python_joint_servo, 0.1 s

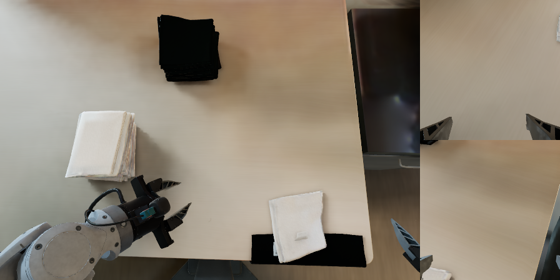R joints 6 50 -32 -119 50 7 35, 249 -407 202, 75 30 -58, 37 -93 1, 82. L joints 96 -29 -68 -138 -34 53 -18, 284 74 171, 33 -55 -77, -88 -48 -4, 48. Camera 304 -5 693, 20 3 -98, 1 -100 -3
right.servo_j([0.099, 0.871, -0.564, -2.081, 0.872, 0.115, 0.611])
right.gripper.move(0.082)
left.servo_j([1.680, -0.504, -1.181, -2.411, -0.595, 0.917, -0.312])
left.gripper.move(0.048)

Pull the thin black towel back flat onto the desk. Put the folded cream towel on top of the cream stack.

left.servo_j([1.495, -0.622, -0.990, -2.395, -0.514, 1.022, -0.347])
left.gripper.move(0.043)
